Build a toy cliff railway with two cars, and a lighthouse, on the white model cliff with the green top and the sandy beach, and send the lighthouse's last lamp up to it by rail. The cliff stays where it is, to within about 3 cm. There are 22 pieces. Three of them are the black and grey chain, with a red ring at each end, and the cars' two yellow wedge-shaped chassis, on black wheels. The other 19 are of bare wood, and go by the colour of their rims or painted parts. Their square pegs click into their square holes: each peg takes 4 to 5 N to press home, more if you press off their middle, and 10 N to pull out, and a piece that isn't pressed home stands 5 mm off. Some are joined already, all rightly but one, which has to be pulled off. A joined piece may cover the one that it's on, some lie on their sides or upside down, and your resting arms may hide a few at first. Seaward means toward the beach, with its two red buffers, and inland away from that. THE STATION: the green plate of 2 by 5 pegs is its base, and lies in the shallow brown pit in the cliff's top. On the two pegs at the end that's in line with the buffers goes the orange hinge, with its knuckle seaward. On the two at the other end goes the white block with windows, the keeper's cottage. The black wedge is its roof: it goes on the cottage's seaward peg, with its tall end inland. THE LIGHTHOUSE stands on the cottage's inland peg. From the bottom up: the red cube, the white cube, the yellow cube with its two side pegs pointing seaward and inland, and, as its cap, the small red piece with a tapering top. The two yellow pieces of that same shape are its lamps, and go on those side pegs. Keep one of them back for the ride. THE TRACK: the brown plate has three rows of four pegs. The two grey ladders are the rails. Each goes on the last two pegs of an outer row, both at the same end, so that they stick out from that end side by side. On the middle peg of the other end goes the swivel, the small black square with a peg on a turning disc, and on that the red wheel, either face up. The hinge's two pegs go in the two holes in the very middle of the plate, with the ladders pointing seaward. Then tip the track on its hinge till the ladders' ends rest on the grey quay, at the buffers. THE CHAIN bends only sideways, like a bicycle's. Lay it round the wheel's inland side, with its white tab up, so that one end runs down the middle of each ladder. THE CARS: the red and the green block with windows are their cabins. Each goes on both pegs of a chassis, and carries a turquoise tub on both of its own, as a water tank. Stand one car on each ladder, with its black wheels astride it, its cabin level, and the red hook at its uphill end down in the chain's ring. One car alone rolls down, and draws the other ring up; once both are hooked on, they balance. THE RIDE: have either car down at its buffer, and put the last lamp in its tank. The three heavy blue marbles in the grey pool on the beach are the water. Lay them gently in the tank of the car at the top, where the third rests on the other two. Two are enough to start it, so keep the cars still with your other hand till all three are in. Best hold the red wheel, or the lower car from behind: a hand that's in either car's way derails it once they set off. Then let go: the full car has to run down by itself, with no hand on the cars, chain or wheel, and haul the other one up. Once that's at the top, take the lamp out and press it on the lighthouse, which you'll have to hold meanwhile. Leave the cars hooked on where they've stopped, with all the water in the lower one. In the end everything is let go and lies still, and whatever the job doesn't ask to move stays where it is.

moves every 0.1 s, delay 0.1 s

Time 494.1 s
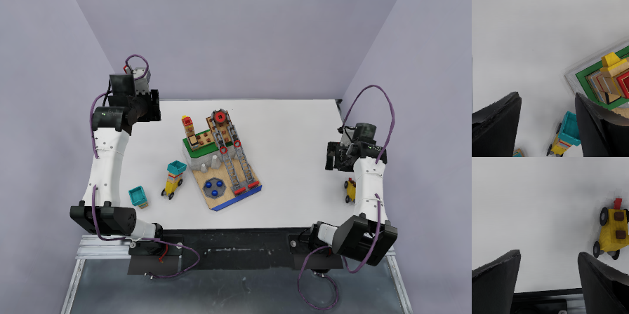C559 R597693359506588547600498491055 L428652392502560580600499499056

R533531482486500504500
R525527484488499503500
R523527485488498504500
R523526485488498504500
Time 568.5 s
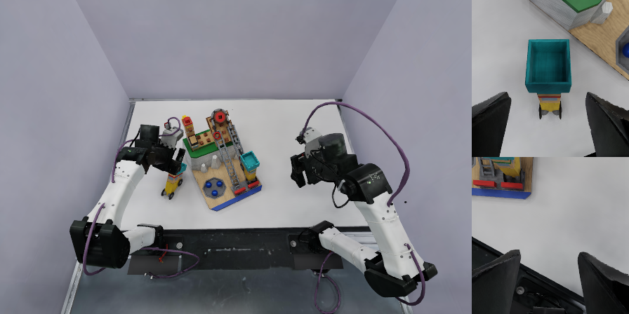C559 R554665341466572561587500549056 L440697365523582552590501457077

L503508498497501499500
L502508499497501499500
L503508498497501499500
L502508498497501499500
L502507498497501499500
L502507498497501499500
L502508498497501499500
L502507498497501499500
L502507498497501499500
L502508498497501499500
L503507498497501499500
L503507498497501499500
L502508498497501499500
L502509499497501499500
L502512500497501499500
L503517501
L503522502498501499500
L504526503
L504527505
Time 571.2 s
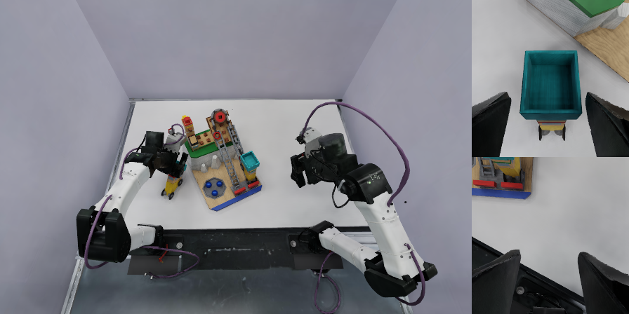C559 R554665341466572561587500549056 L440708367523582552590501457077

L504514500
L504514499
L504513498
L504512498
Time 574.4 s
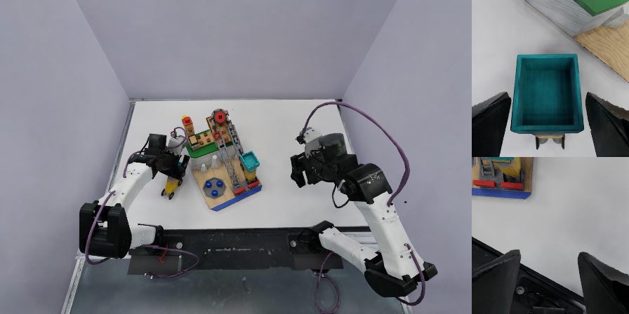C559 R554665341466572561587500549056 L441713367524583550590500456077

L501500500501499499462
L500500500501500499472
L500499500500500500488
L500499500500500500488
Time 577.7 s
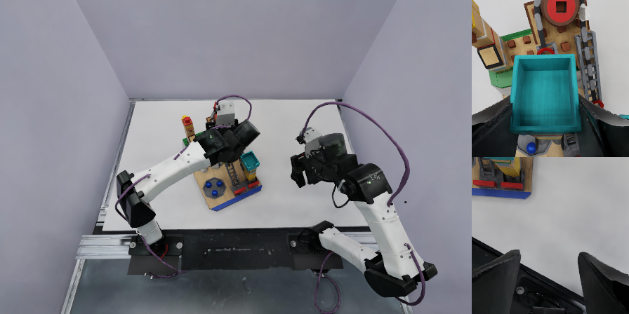C559 R554665341466572561587500549056 L488665376480548586598504521052

L494481509516484504490
L492482507514486504490
L490481506513487505490
L490479505514488505490
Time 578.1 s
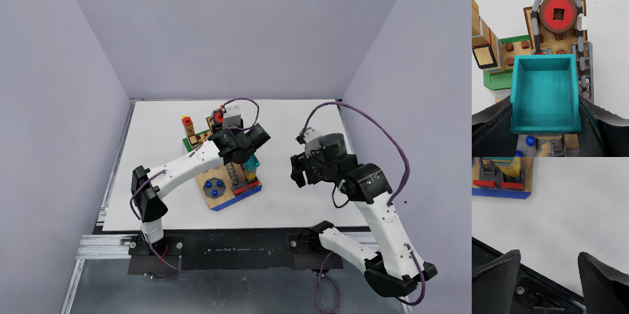C559 R554665341466572561587500549056 L491667379470541586595502532052

L490479505514488505490
L488479503512490506490
L488478503512491506490
L487477503511492506490
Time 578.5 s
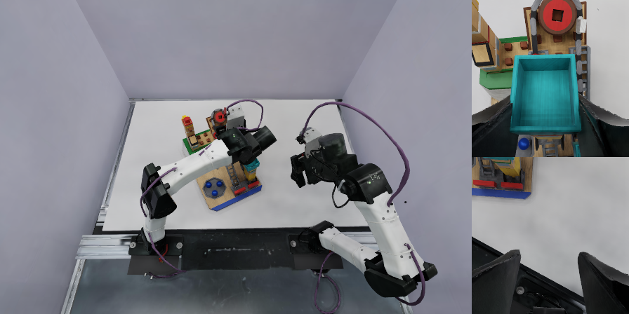C559 R554665341466572561587500549056 L493668379465538585593502538052

L486475503511493506490
L487475503510494506490
L486475502510495506490
L486475502510496506490
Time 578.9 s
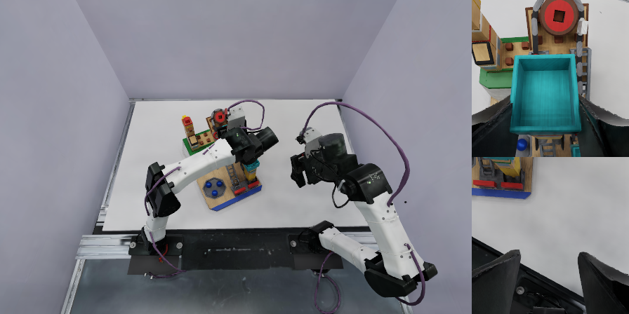C559 R554665341466572561587500549056 L493668380462537585591501541052

L486475502510496506490
L486476502510496506490
L486476502510496506490
L487476502509496506490
L487476502509496506490
L487476502509496506490
L487476502509496506490
L487476502509496506490
L488477502509496505490
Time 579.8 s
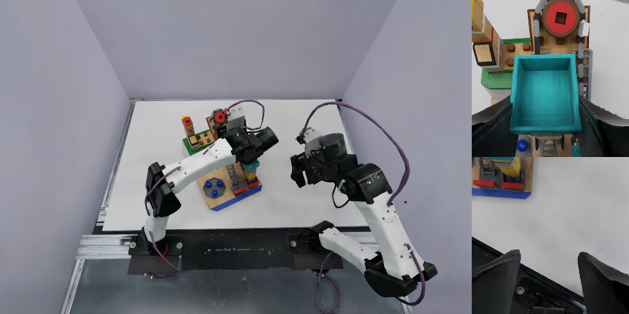C559 R554665341466572561587500549056 L493668380461536585591501541052

L489480502508497505490
L490481503508497505490
L490481503508497505490
L490481503508497505490
L490481503508497505490
L490481503508497505490
L490481503508497505490
L490481503508497505490
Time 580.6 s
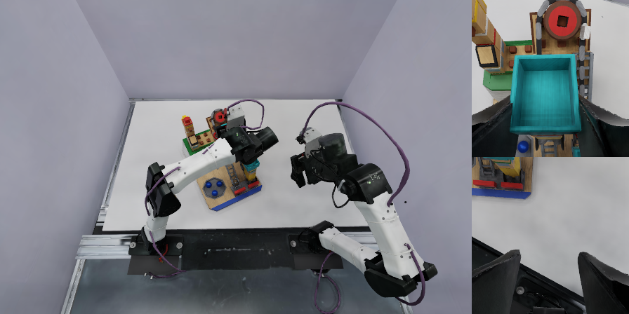C559 R554665341466572561587500549056 L492667380460535585591501542052

L491482502508497504490
L492484502506498503490
L493487501505498503490
L495489500503499502490
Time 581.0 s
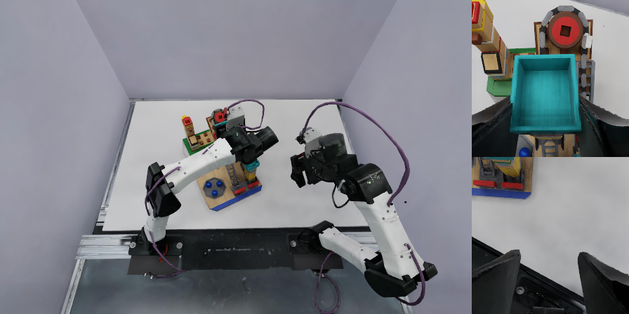C559 R554665341466572561587500549056 L491665380458531586590502543052

L495490500503499502490
L495491500503499501490
L495492500503499502490
L495492500502499502490
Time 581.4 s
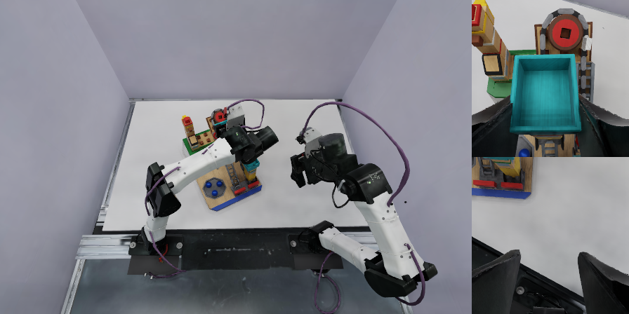C559 R554665341466572561587500549056 L491664381458530586590501544052

L494495500503499501490
L494499500504499501490
L493502501505498500490
L492504500505498499490
L491501500506498498490
L491497500507498496490
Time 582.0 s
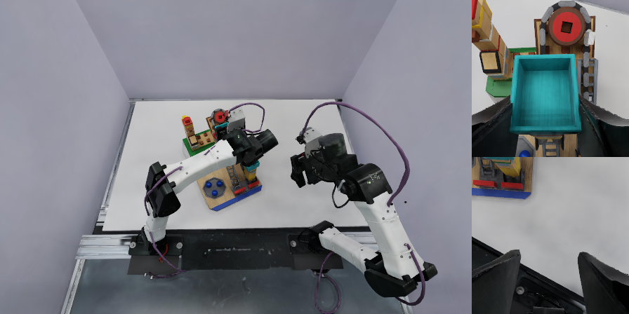C559 R554665341466572561587500549056 L491668381457529586590503544052

L491493501507498496490
L492493501507497496490
L491495502507497497490
L491496501506497498490
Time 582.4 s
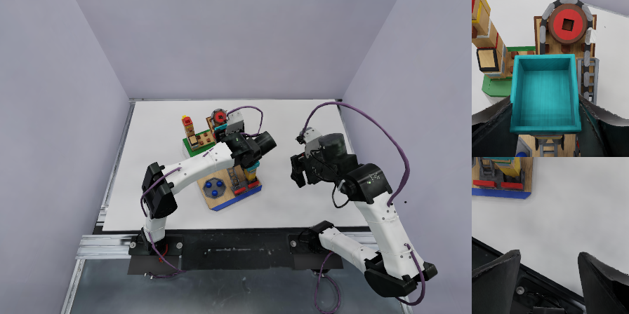C559 R554665341466572561587500549056 L491670381458528586590500544052

L491496501505498498490
L492492501505498497490
L492490501505498497490
L491489500505498498490
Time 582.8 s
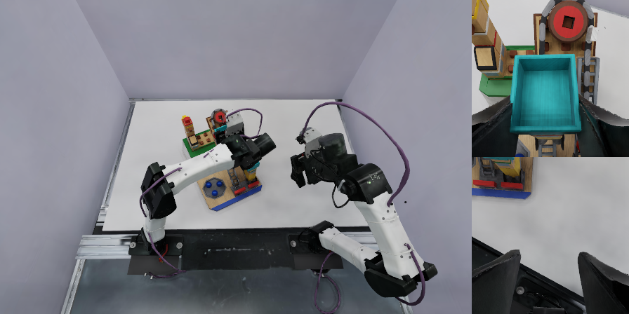C559 R554665341466572561587500549056 L491671381458527586590499544052

L492490499504498499490
L491491499504498499490
L491491499504498500490
L490491500504498500490
L490491500503498500490
L490491500503498499490
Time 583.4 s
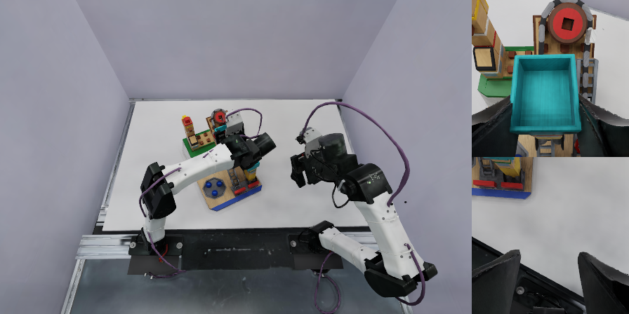C559 R554665341466572561587500549056 L491671381458527587590498545052

L491491499503498499490
L491491499503498499490
L491491499503498500490
L491491499503498500490
L491491499503498500490
L491491499503498500490
L491491499503498500490
L491491499503498500490
L491491499503498500490
L493493499
L495496499
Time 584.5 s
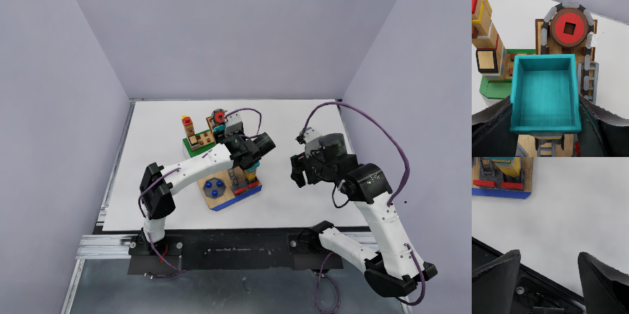C559 R554665341466572561587500549056 L490669381457525587589496545052

L497500499
L498502500
L498502500
L498502500
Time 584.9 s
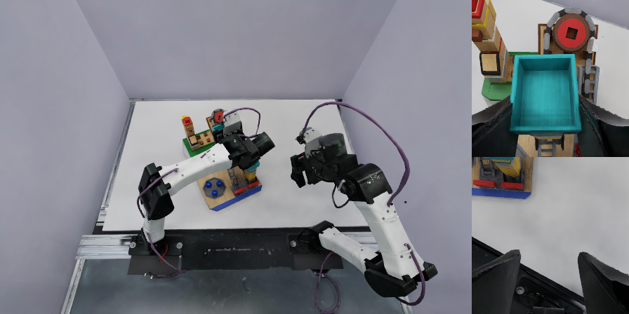C559 R554665341466572561587500549056 L489668381457524587589495546052

L498502500
L498504500501499501490
L498506500503498501490
L498506500
L499505500
L499504500
L499505500
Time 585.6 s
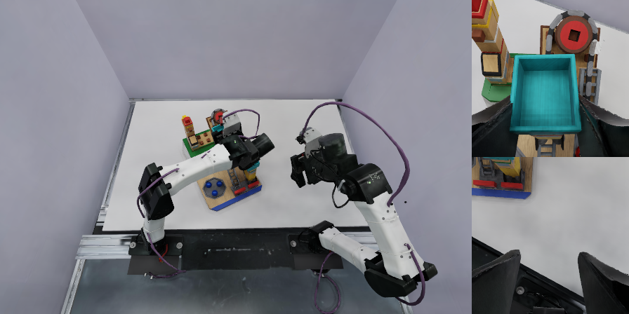C559 R554665341466572561587500549056 L488669381455522587588494547052

L499505500
L499505500
L499505500
L499505500
L499505500
L499505500
L499505500
L500505500
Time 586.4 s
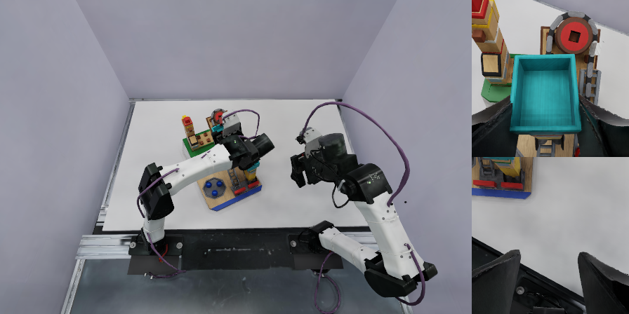C559 R554665341466572561587500549056 L488669381455522587588494547052

L500504500
L500504500
L500504500
L500504500
L500504500
L500504500
L500504500
L500504500
L500503501
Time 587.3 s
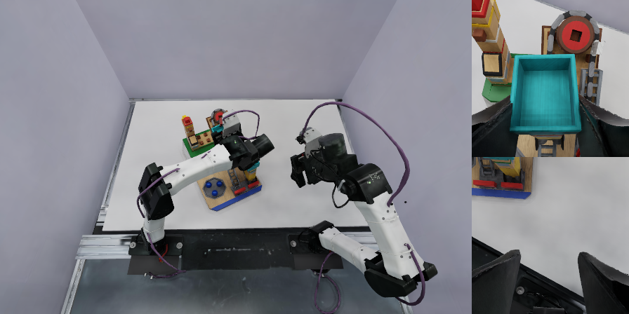C559 R554665341466572561587500549056 L488669381455522587588494547052

L501502501
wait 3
L502501500
L503502500501501501490
L503502500
L503502500
